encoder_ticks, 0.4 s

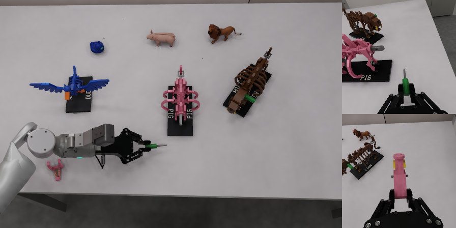R joints -57 57 59 -122 77 40 7, 380 -455 228, 84 15 -52, 11 -99 -10, 22. L joints -34 52 57 -80 -41 -10 -53, 416 59 61, 9 -92 -38, -99 -6 -8, 11. Camera 156 -5 848, 41 0 -91, -3 -100 -1
1397,2698,2717,659,2924,2499,2125,22,1657,2643,2699,1141,1583,1938,1445,11

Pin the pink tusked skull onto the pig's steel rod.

1412,2672,2530,687,2850,2221,2306,0,1534,2537,2698,1315,1634,1853,1339,0
